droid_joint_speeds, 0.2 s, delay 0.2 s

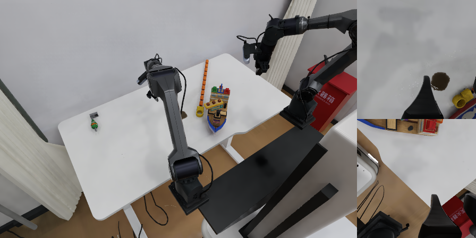R joints 27 71 -46 -14 65 -17, 208 -249 307, 14 -15 -98, 75 -63 20, 38. L joints -17 136 -105 -9 50 -29, 469 113 143, 12 -18 -98, 24 -95 21, 60. Camera -257 508 932, 53 -37 -77, -57 -82 0

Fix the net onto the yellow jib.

[0.00, 0.00, 0.00, 0.00, 0.00, 0.00, 0.70, 0.24, 0.11, -0.10, -0.07, -0.08, 0.45, 0.52]
